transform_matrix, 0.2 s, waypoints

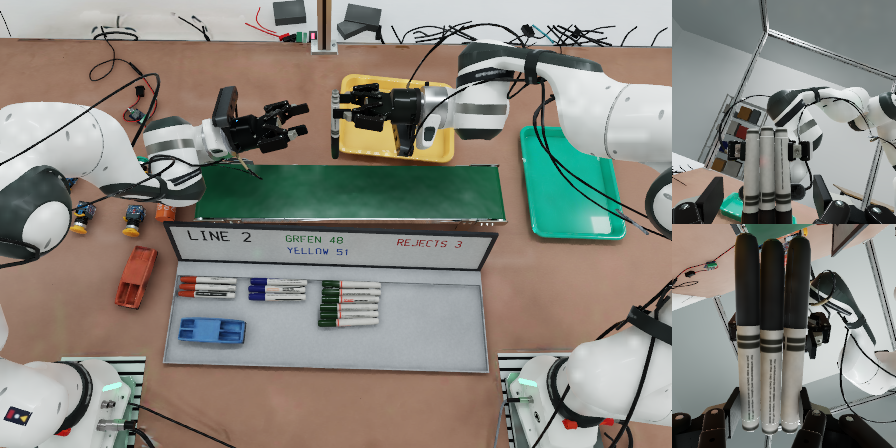R 560 -28 307, 0 100 0, -94 0 35, 50. L 546 38 282, 9 -95 29, -94 2 35, 76. Camera 7 3 1092, 34 -3 -94, -1 -100 3
right matrix: -0.347 -0.938 0.005 0.560 0.003 0.004 1.000 -0.028 -0.938 0.347 0.001 0.307; gripper: 0.050
left matrix: 0.342 -0.935 0.091 0.546 0.303 0.018 -0.953 0.038 0.890 0.353 0.290 0.282; gripper: 0.076

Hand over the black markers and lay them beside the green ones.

right matrix: -0.340 -0.941 0.003 0.560 0.004 0.002 1.000 -0.028 -0.941 0.340 0.003 0.307; gripper: 0.011
left matrix: 0.334 -0.937 0.104 0.551 0.308 0.004 -0.951 -0.026 0.891 0.350 0.290 0.280
